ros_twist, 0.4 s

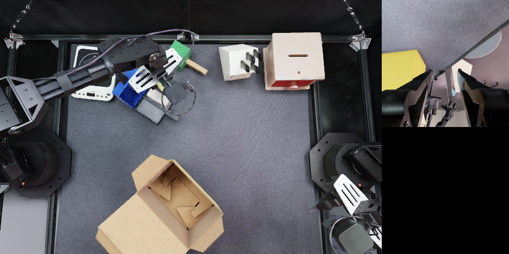R -118 -305 231, -28 39 -88, -81 -58 0, 34. L 250 93 88, -2 1 -100, 65 -76 -2, 25. Camera -3 -1 857, 14 0 -99, 0 -100 0

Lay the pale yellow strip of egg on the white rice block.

right_twist: {linear: {x: 0.004, y: -0.002, z: -0.001}, angular: {x: 0.02, y: 0.02, z: -0.02}}
right_gripper: {position: 0.034}
left_twist: {linear: {x: -0.046, y: 0.034, z: -0.023}, angular: {x: 0.01, y: 0.01, z: 0.58}}
left_gripper: {position: 0.000}
